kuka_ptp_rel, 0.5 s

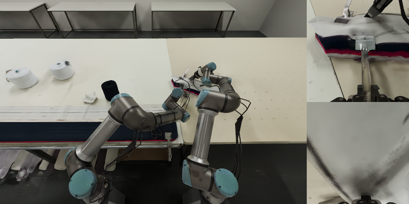R joints 72 -30 47 -129 -61 -52, 957 -381 60, 45 36 -82, -64 77 -1, 0. L joints 37 -35 66 -162 -70 -201, 735 -256 67, 64 -29 -71, -41 -91 0, 17. Camera -123 8 940, 66 -1 -75, -1 -100 0

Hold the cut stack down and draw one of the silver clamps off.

R: PTP_REL {A1 0.03, A2 0.07, A3 -0.15, A4 0.08, A5 -0.01, A6 0.03}
L: PTP_REL {A1 -0.70, A2 0.83, A3 2.89, A4 -7.77, A5 2.18, A6 0.96}
L: GRIP(0.1)
